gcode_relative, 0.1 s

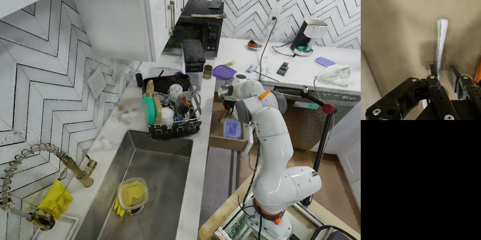R 557 -459 -186, 1 0 -100, 90 43 1, 22. Camera 51 477 872, 50 -42 -76, -64 -76 0

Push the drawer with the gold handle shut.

G4 P0
